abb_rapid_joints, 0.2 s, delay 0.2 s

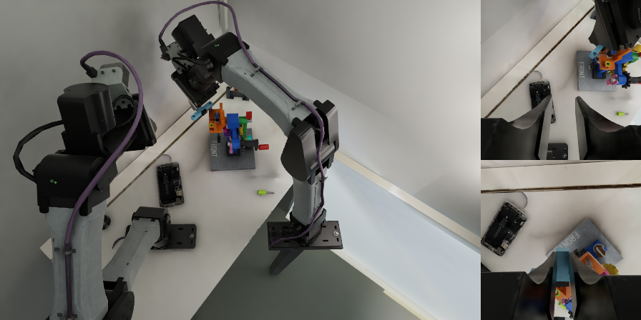R joints 42 105 108 -60 -7 -4, 308 97 221, 32 45 -84, 75 -65 -6, 13. L joints -5 39 76 -68 0 -11, 164 182 325, 85 -9 -51, 0 -99 17, 26. Camera -192 -8 837, 47 -2 -88, -2 -100 1
T_ROB_R: MoveAbsJ [42.2,104.7,107.5,-59.9,-6.8,-3.8], vmax, fine, tool0;
T_ROB_R: g_MoveTo 13.5;
T_ROB_L: MoveAbsJ [-5.2,39.2,76.0,-67.9,0.5,-11.1], vmax, fine, tool0;
T_ROB_L: g_MoveTo 26.2;

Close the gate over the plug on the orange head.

T_ROB_R: MoveAbsJ [40.8,104.4,108.1,-63.1,-14.7,-22.2], vmax, fine, tool0;
T_ROB_R: g_MoveTo 0.0;
T_ROB_L: g_MoveTo 26.5;
